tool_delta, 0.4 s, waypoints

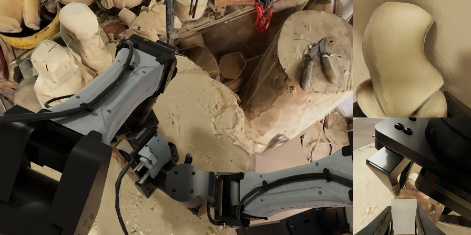R -20 549 177, -75 33 58, 61 -1 79, 24. L -41 582 219, -24 96 -13, 87 27 42, 63. Camera 615, 13 90 42, 99 -14 0

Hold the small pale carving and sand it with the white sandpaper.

R492492470499497499476 L500500500500500500460
